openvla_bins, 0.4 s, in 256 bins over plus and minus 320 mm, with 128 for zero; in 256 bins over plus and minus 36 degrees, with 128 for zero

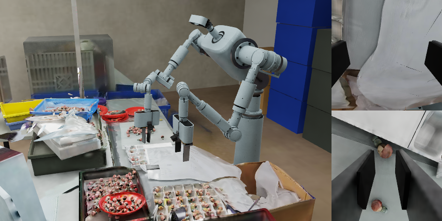R -115 174 1903, -6 97 24, -83 8 -56, 23. L 76 206 1545, -1 94 35, -35 -33 88, 88. Camera 857, 0 -94 -34

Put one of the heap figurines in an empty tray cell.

128 129 128 127 128 126 66 128 128 128 128 128 128 254
